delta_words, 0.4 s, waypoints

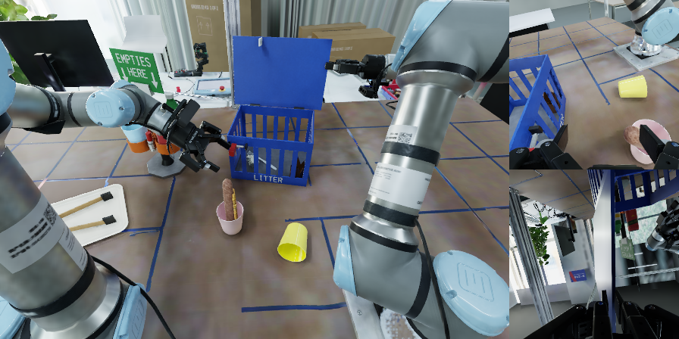R 231 320 833, -100 -2 9, -8 -20 -98, 13. L -90 457 535, 81 56 -17, -28 11 -95, 84. Camera 651, -1 68 73, 100 2 0

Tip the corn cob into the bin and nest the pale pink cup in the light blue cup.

R right 0 tipaway 0 close 1 L left 20 down 87 near 89 tipnear 10 ccw 4 tipright 14 close 1
